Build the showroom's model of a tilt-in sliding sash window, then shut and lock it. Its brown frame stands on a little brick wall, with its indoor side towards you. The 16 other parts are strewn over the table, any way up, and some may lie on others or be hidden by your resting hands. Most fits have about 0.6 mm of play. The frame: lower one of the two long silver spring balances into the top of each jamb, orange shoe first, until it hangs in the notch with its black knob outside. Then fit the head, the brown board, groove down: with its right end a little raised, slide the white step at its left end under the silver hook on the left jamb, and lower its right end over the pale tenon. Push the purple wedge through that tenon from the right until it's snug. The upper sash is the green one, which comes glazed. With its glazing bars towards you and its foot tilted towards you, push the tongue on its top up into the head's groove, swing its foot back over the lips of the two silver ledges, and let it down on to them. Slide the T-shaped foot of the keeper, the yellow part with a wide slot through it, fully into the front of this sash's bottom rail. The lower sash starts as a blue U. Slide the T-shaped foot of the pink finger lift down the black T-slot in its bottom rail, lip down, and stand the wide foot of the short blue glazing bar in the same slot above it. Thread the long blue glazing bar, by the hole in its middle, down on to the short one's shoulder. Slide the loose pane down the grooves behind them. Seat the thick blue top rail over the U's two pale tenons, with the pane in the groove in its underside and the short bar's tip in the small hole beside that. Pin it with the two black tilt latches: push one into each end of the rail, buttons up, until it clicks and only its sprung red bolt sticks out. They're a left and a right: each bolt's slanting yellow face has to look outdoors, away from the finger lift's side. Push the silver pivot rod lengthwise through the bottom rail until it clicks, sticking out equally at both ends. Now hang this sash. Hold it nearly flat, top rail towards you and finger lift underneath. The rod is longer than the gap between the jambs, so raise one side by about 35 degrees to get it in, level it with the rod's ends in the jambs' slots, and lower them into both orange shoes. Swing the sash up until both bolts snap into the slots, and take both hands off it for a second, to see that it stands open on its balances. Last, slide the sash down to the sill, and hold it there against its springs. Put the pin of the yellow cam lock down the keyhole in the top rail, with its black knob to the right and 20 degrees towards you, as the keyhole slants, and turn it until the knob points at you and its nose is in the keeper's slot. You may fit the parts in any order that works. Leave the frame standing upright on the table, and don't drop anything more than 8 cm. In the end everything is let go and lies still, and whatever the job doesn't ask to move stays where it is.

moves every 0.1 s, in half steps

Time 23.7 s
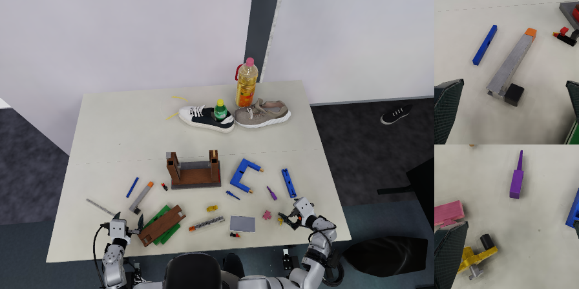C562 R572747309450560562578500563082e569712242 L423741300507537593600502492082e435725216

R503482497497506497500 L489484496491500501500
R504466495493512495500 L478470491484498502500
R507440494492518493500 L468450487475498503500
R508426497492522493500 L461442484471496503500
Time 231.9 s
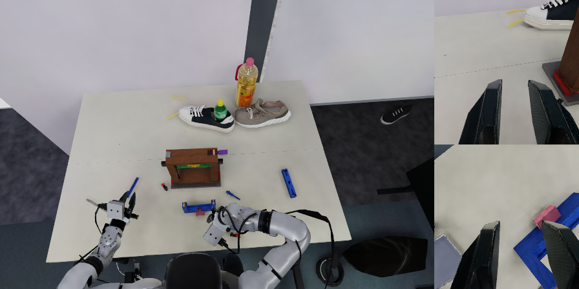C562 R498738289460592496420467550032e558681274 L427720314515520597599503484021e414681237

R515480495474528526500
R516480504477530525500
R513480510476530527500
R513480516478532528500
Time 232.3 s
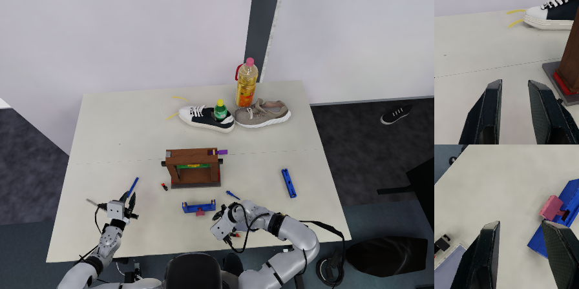C562 R503736290446584492438466571032e564682267 L427720314515520597599503484021e414681237

R514482523479532530500
R515482528481532531500e517516479
R516482535483532532500
R518480542485532531500
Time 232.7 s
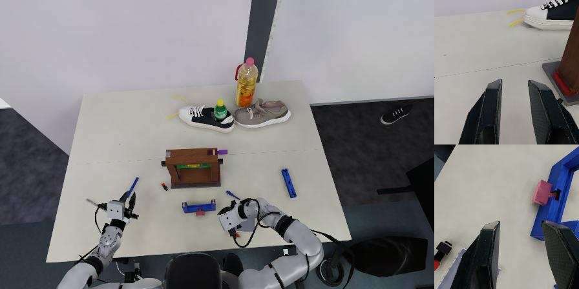C562 R507735294432573495459468585032e567684264 L427720314515520597599503484021e414681237

R523480546488534530500
R527486545487536532500
R531490547490536530500
R532494549490536530500
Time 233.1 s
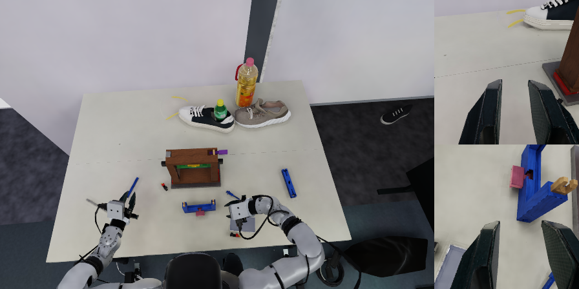C562 R512735302421562505483471594032e568687262 L427720314515520597599503484021e414681237

R535498546490538530500
R538502545490538530500
R543508543491540529500
R543514543491540527500
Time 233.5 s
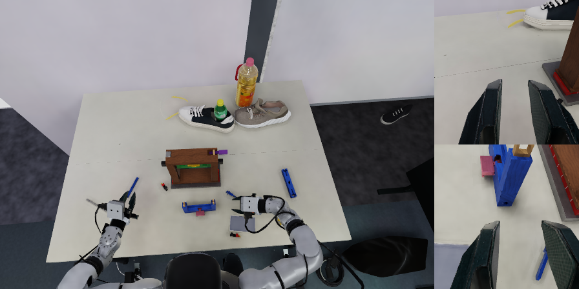C562 R519738308416550519509478597032e568691261 L427720314515520597599503484021e414681237

R547520538490540526500
R547524534490540524500
R533512524493528517500
R529512520495524513500
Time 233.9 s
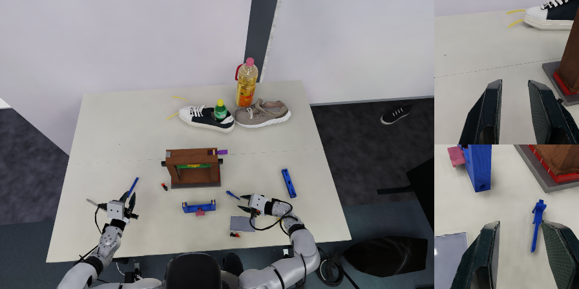C562 R525743312415543532529486595032e568696261 L427720314515520597599503484021e414681237

R526516515493522512500
R527520513492522514500
R523510513496518511500
R519508512496516509500
